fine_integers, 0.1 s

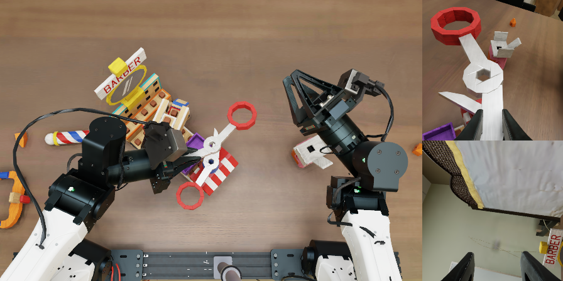R 303 -147 354, 72 65 22, 18 13 -97, 38. L 209 26 220, 26 -88 -39, -93 -33 15, 16. Camera 32 -2 896, 29 -1 -96, 0 -100 1
30315,-14742,35432,-12726,5454,-7282,3822,20901,2643,21983,18114,-11451,10621,1581

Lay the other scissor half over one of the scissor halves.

30117,-14648,34671,-12403,6422,-5839,3850,19150,3279,20369,18115,-13610,10192,0
